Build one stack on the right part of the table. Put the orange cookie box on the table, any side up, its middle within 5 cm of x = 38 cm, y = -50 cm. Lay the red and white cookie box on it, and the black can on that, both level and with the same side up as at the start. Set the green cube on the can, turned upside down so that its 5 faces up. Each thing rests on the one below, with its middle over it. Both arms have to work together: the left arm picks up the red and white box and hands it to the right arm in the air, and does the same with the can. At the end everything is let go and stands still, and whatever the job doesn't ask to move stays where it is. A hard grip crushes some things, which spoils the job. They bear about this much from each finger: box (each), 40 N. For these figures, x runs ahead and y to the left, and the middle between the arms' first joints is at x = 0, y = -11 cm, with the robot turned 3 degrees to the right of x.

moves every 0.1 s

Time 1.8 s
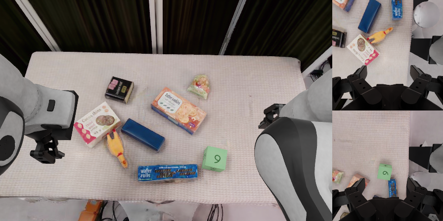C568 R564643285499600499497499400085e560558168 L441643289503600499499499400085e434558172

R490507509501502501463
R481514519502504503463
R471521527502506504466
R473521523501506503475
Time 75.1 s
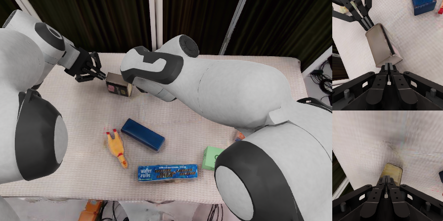C568 R474697359447584515506521402002e544579264 L444696364554584499446533423001e440577269

R552474478500499502499 L483504509492494503499
R545476477 L483504509493495503499
R546475472498498503499 L483504509493495505499
R546476468497498506499 L482505508492494506499
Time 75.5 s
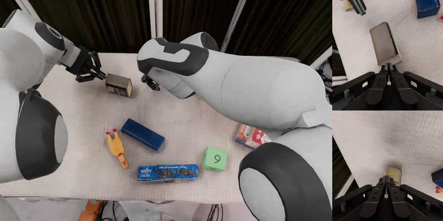C568 R484690359444581515504521402002e551574261 L444696364554584498452529417001e440577270

R550476465496499508499 L482505508490492507499
R555476464495499510499 L481506507490491507499
R557476463495499511499 L480506507490491508499
R556477463495499512499 L480507507490491508499
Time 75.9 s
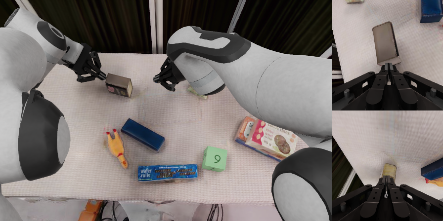C568 R496684355434574512501517401002e559569256 L444696363552586497461520410001e441577269

R554477462495499513499 L479507507490491509540
R552478461495499513499 L479506507490490509540
R548480462495499512499 L478506508491491509540
R538486466496499508499 L479505509493493508540
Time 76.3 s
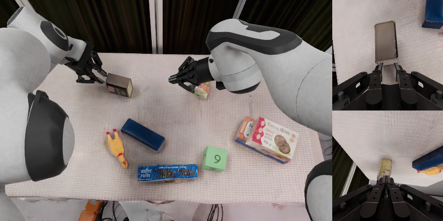C568 R510677351423563509498513401002e566565252 L444696363549587495470511405027e443577269

R532489467496499506540 L479505509494495508540
R527491469496499505540 L478505509495495508540
R525491469496499505540 L478506509495496507540
R524492471497499505540 L478506510495497507536
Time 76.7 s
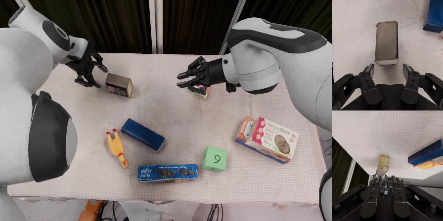C568 R516674348418557507498509400026e570564250 L444697362547588494476506403062e444577269

R523494472497500504540 L478506510496498507528
R521496473497500503540 L478505510497498507519
R518497474498499502540 L478504510497499506510
R516497474498499501537 L478504510497499506500
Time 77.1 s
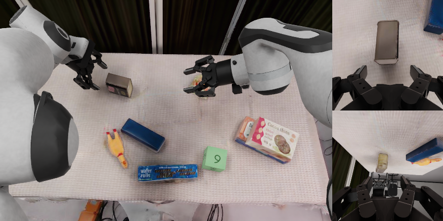C568 R520672347416554507497507400061e572564249 L443697362546588493479504402085e444577270

R516496475498499501528 L478504510497499506500
R516496475498499501519 L478504510497499507500
R514497475498499501511 L483503510498500505500
R512499476 L490501509499500503500
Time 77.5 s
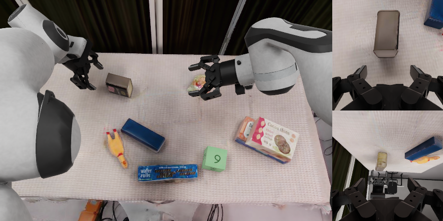C568 R522671346415552506497506400085e572564249 L439699363542590492481501402085e444579271

R510500477 L495498508
R509501478 L496497507
R508501478 L497496506
R508502479 L498497504
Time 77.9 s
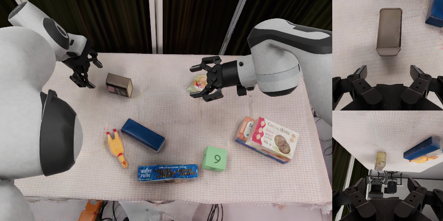C568 R523670344414551506497506400085e572563248 L438698364541591492481500402085e444580272

R506502482 L499499502
R503503487
R500503493
R499502498
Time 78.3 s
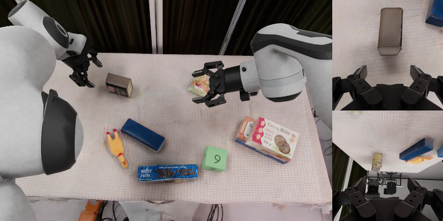C568 R524671340415552505497505400085e572561245 L438698365541591492480500402085e444580272

R499502502
R499501503
R499501503
R499501503
R499501504
R499501504
R499501504
R499501503
R499502503
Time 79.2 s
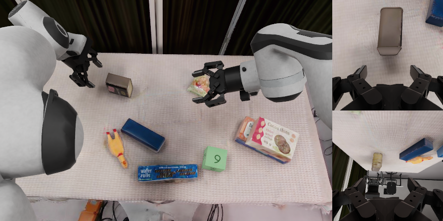C568 R524670340415552505497506400085e572561245 L438698365541591492480500402085e444580272

R499502502
R499503502
R499502501
hold
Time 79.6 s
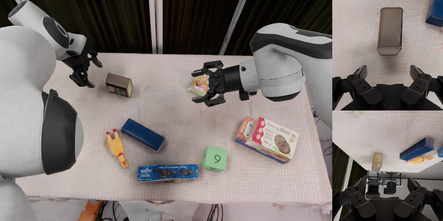C568 R524671341415552505498505400085e572562246 L438698365541591492480500402085e444580272

hold
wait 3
R504498498499501501500 L515501495499502500500
R508496497499501502500 L529503492498505500500
R508496497 L530503491498505500500
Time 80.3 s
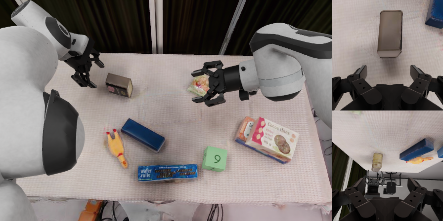C568 R524671341415552505498505400085e572562246 L441699364541590490478499402085e445580272

R511494495498501503500 L534505490497505501500
R514492494498500505500 L533505488497505501500
R516491493497500506500 L529506488497505501500
R518491493497500506500 L526505488497504501500
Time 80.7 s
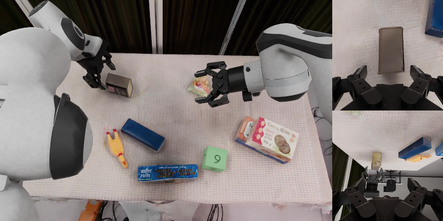C568 R527670339413549504498504400085e573562246 L451700363541590486473497404085e448580272

R518491494497501506500 L518505489498503501500
R517491494498501506500 L512504491498502501500
R515491494498500506500 L506503492
R515491494498500506500 L503502494
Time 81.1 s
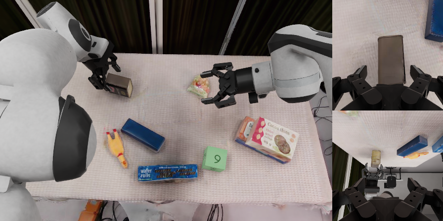C568 R531668338411545503497501400085e575562245 L455700362541590484472496404085e449581271

R511493496498500505500 L502502494499500501460
R508495497499500503500 L502502495499500501460
R505497498 L502502495499500501460
R503497498 L502501495499501501460
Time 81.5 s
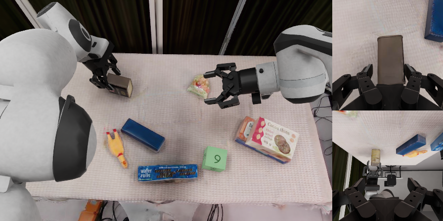C568 R533667338410544503497501400085e576562245 L455701361541590484472496404058e449581271

R502497498 L502501495499501501460
R503497499 L502500497500500501460
R503497499 L502500498500500501460
R503498499 L501500498500500500460
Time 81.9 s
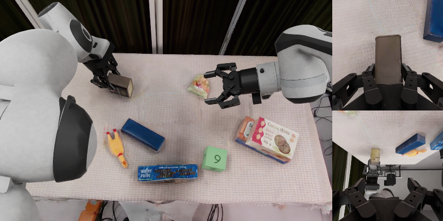C568 R533667337410543503497500400085e576562245 L455701360540590483471495404049e450580271

R502499500 L501500499500500500460
hold
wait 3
L504486499501499499490
L508471497
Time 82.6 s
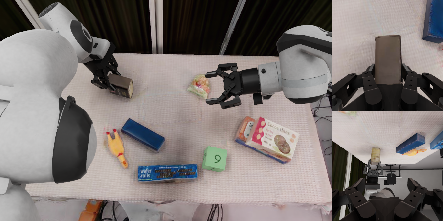C568 R534666337409542503497500400085e577562245 L456700360540590483471494404049e450580270

L507472498
L517466495501497496490
L526465491501495493490
L524471490501496493490
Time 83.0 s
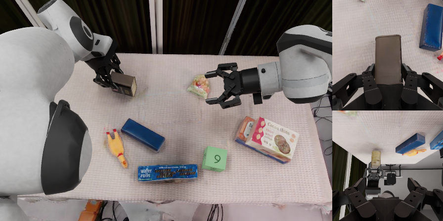C568 R534666337409542503497500400085e577562245 L460694358542589484473495404049e450575267

L531473487501494491490
L537475487501493489490
L538477488501492489490
L541477488502492488490
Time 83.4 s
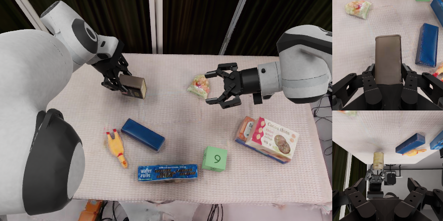C568 R534666337409542503497500400085e577562245 L470689352549586484476495403049e449571262

L542477488502491488490
L540477489502491488490
L540476489502491488490
L541474489502491488490
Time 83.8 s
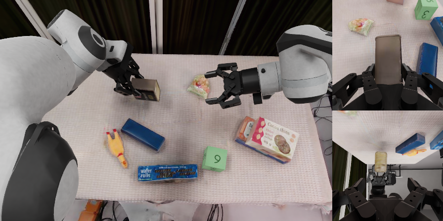C568 R533666337409542503497500400085e577562245 L483685347558580487482497402049e450567257

L539475490502491488490
L540474490502491488490
L539474491502491488490
L536475492502491489490
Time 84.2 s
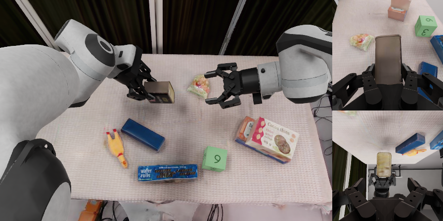C568 R533666337409542503497500400085e577562245 L495681342566574490487498401049e450563252

L526479497502492491490
L522480499502493492490
L518481501502493493490
L517482503502494493490
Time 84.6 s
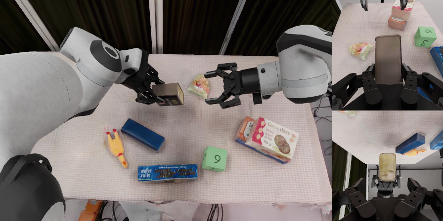C568 R533666337409542503497500400085e577562245 L501678338570571492491498400049e450561249

L517483504502494493490
L515484505502495494490
L513484506502495494490
L512485507502495495490
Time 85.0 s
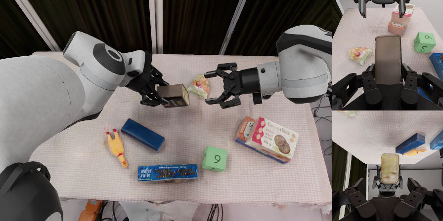C568 R533666337409542503497500400085e577562245 L505677336573568493493497400049e450561247

L511485507502495495490
L511485508503495495490
L510485508503495495490
L508486509503496495490
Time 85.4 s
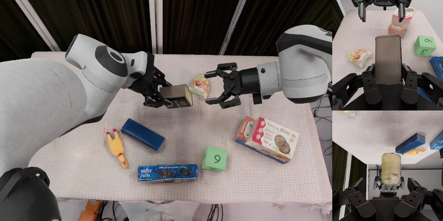C568 R533666337409542503497500400085e577562245 L508676335574567494494497400049e450560246

L505487510503496496490
L503487511503497496490
L503488512503497496490
L503488512503497496490
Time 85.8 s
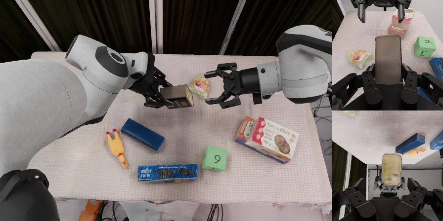C568 R533666337409542503497500400085e577562245 L508676335574567495495497400049e450560246

L503488512503497496490
L502489511503498497490
L501492509503499498490
L500496507
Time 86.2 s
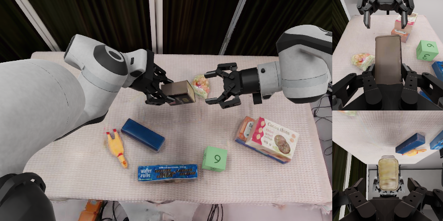C568 R533666337409542503497500400085e577562245 L509673337576565498498499400049e449559245

L499499505
L499501503
L499502502
L500502502
